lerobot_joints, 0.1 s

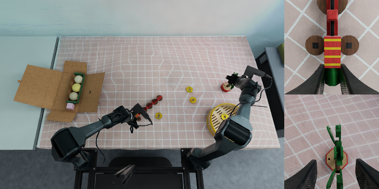R joints -36 103 -80 11 37 -14, 407 -548 156, 52 -25 -82, -45 -89 -1, 49. L joints -52 96 -56 2 42 0, 213 41 58, 12 -14 -98, -79 -61 -1, 19. Camera 6 -21 1016, 35 0 -94, 0 -100 0
{"right_j1.pos": -35.8, "right_j2.pos": 102.9, "right_j3.pos": -80.1, "right_j4.pos": 11.3, "right_j5.pos": 36.7, "right_j6.pos": -13.9, "right_grip.pos": 49, "left_j1.pos": -51.6, "left_j2.pos": 95.6, "left_j3.pos": -56.4, "left_j4.pos": 1.5, "left_j5.pos": 42.5, "left_j6.pos": -0.3, "left_grip.pos": 19}

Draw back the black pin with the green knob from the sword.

{"right_j1.pos": -34.2, "right_j2.pos": 91.7, "right_j3.pos": -68.8, "right_j4.pos": 13.6, "right_j5.pos": 38.5, "right_j6.pos": -22.6, "right_grip.pos": 50, "left_j1.pos": -53.3, "left_j2.pos": 93.6, "left_j3.pos": -55.4, "left_j4.pos": -3.2, "left_j5.pos": 42.3, "left_j6.pos": 14.8, "left_grip.pos": 5}
